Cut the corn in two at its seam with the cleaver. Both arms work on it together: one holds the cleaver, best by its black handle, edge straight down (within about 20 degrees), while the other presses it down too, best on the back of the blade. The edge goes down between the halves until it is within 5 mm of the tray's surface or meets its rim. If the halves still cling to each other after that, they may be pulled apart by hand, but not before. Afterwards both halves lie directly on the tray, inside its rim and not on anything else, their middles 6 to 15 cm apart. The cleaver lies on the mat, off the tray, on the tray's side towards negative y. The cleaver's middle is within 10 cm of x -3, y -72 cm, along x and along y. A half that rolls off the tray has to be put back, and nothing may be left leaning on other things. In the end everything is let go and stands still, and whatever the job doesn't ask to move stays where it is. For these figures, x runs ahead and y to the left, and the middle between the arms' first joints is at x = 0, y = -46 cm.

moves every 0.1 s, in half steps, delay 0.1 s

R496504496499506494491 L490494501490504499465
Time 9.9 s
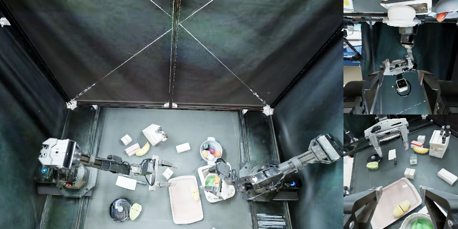C564 R543760296418555518467480408065 L517760301599504489511502599065

R493508491495510486491 L480490504480506498465
R484514481490522473494 L459474511462514499478
R476516470489530463500 L444458521446518497495
R475526464486536455500 L429450528438522501500
R477532464484540450500 L422450525433526504500
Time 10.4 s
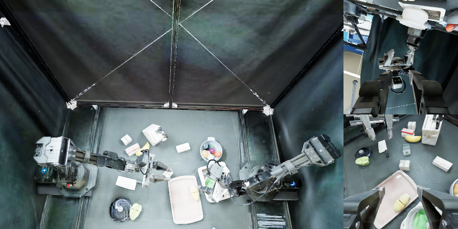C564 R542765295434571527449484416056 L509758302598502479519531593031

R481536466484542448500 L418452525435528509500
R484538471484542448500 L418456525437528515500
R490540475482544448500 L416462525442528523500
R494542479482546448500 L417462527447526528500
R498542482482544448500 L417466531455522534500
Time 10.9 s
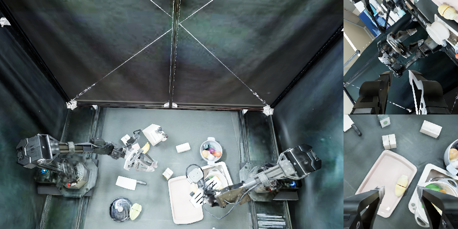C564 R539776289480592532421504439056 L492749307592497460527578557031

R499542484482544448500 L417468533458520541500
R503540484482544448500 L419468535468514547500
R505540484482544448500 L422466540476508552500
R505536488485536461500 L428468540485500555500
R505534490488528471500 L434472543491494555500
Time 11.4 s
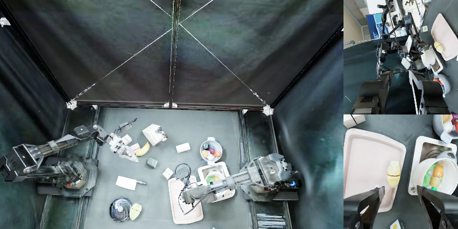C564 R541788287529594520412534466056 L473743314584516448497597524031

R501522490493516485500 L451476536498492544500
R499512492496508496500 L463482531501492534500
R497500492 L482486519503496516500
R494492496 L495488514504498504500
R497488494 L503488512
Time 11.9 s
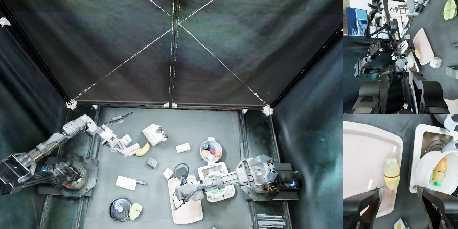C564 R542794286541590513414543473056 L464741318578537450468593519031

R496488496 L505488510
R496490496 L505488512
R496488496 L505490510
R496488498 L503492508
R496488498 L503494506
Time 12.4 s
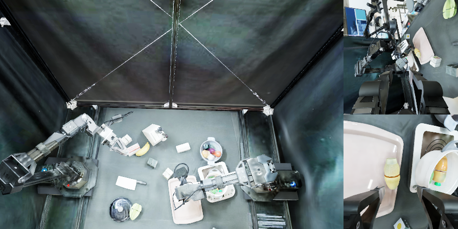C564 R542794286541590513414543473056 L464740319578538450468593520031

R496490498 L504496504
R496492498
R498496498
hold
hold
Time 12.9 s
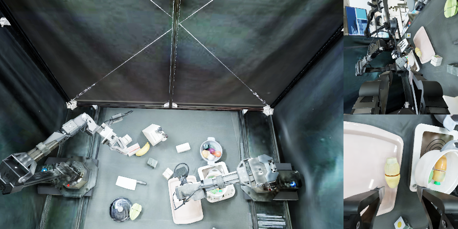C564 R541793286540591513413541473056 L464739320579537450469593520031

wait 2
R500506500
R500512500
R500514500
R502520498
R504524498
R506526499
